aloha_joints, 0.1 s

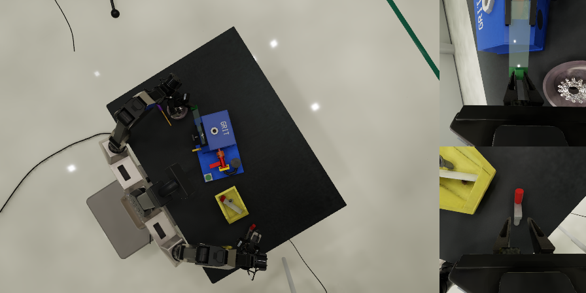R joints -44 85 -58 28 40 -63, 300 -444 77, 33 19 -92, 51 -86 0, 37. L joints 14 92 -60 8 -54 117, 402 287 99, 41 -64 -65, -73 21 -66, 16. Camera 382 -31 1459, 3 5 -100, 85 -52 0
[0.248, 1.597, -1.049, 0.135, -0.948, 2.037, 0.16, -0.772, 1.478, -1.014, 0.483, 0.697, -1.099, 0.37]

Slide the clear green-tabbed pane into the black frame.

[0.148, 1.547, -0.964, 0.029, -0.877, 1.955, 0.00, -0.772, 1.478, -1.014, 0.483, 0.697, -1.099, 0.37]
